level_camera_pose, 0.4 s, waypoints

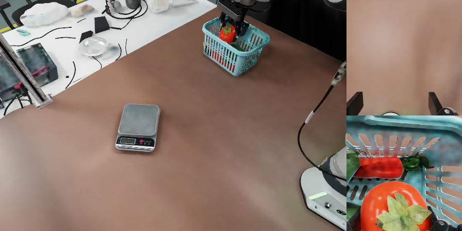R 257 634 933, -18 98 3, -61 -14 78, 80. L -646 270 -102, 8 100 -4, 61 -2 80, 88. Camera 739, 0 81 59, 100 1 0
R564658483482598503439486578080 L338568224508600496561498580088

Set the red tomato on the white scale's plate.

R562632480484599501436489576039
